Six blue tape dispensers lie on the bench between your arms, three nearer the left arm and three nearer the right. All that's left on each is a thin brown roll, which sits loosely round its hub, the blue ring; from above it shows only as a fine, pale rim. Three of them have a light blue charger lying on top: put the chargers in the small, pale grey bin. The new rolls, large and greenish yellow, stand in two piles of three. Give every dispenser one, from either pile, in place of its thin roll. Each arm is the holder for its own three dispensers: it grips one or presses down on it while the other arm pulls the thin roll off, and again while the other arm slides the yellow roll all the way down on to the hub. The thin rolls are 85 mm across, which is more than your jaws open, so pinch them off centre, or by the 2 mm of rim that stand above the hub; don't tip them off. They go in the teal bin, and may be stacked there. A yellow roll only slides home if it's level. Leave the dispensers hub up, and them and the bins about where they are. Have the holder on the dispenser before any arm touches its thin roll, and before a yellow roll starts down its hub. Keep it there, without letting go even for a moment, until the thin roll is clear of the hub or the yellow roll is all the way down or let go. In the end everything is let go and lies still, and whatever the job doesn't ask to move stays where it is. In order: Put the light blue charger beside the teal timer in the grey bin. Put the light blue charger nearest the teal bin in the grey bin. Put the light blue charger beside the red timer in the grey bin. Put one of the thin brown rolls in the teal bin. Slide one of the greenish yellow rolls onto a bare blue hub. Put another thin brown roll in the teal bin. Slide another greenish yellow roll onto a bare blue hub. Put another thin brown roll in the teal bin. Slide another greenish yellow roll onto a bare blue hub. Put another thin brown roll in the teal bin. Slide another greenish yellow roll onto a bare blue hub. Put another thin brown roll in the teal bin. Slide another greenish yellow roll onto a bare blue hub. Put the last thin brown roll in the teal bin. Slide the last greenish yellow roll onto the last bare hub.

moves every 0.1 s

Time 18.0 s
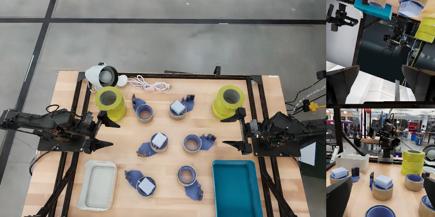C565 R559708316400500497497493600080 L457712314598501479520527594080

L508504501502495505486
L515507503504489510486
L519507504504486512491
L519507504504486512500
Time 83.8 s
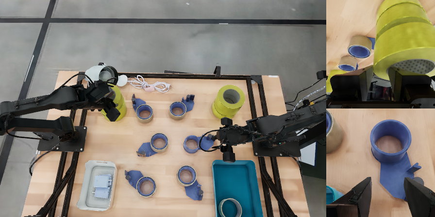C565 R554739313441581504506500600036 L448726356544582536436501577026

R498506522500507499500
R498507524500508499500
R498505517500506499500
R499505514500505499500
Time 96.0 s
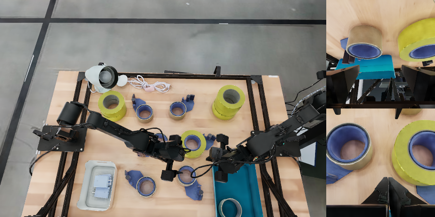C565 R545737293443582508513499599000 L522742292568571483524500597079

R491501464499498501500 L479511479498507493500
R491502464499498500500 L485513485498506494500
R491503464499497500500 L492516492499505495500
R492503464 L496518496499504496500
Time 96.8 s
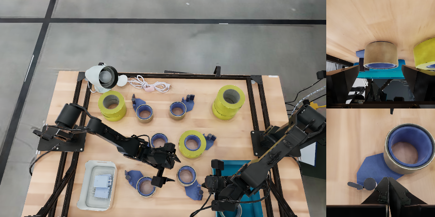C565 R539741268443582505508500600000 L517750286572564474533501594079

R497502487
R498501491
R498503495
R498505495
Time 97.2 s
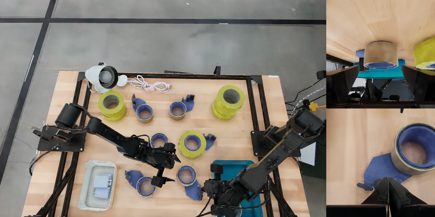C565 R538742265443582505507499600000 L517749286572564474533501594079

R499505495
R499504496
R499504497
R499504497
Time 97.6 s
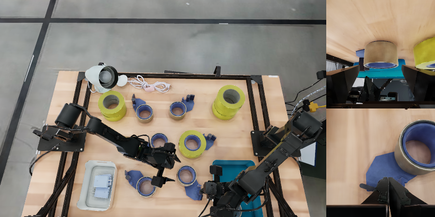C565 R538744264443582505507499600000 L517749286572564474533501594079

R499503497
R499503497
R499501498
hold
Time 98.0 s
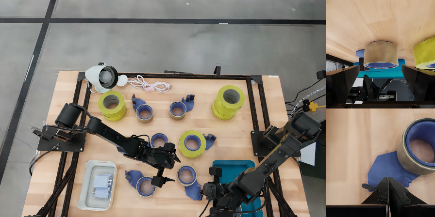C565 R538745263443582505507500600000 L517749286572564474533501594079

hold
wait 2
R500505500
R500509500
R500510500
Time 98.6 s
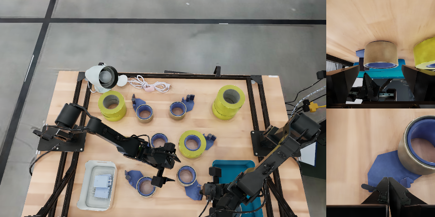C565 R538747263443582504507500600000 L517749286572564474533501594079

R500506500
R500505500
R501505501
R501505501
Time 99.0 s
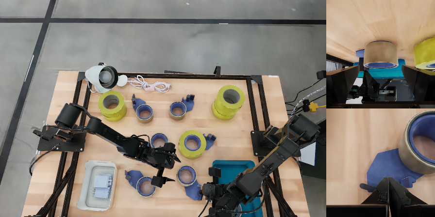C565 R538749263442582504507500600000 L517749286572564474533501594079

R500505501
R501505500
R502506501
R502505501
